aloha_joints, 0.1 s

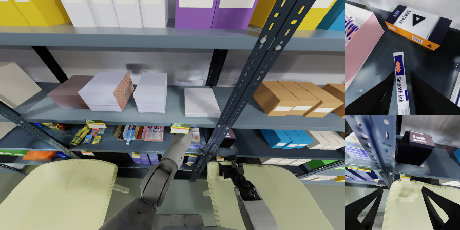R joints 32 -9 -4 118 0 -35 0, 413 -296 115, 79 -8 -61, 2 -99 16, 89. L joints 32 -11 -24 -37 37 15 -51, 737 24 14, 58 35 -74, 43 -90 -9, 36. Torso joints -65. Base. Camera 157 60 842, 69 -1 -73, 0 -100 1
[0.551, -0.188, -0.421, -0.641, 0.650, 0.259, -0.884, 0.40, 0.553, -0.157, -0.068, 2.059, -0.008, -0.604, 0.000, 0.99, -0.065, 0.000, 0.000, 0.000]

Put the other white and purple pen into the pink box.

[0.565, -0.192, -0.421, -0.614, 0.650, 0.248, -0.874, 0.41, 0.553, -0.157, -0.068, 2.059, -0.008, -0.604, 0.000, 1.00, -0.065, 0.000, 0.000, 0.000]
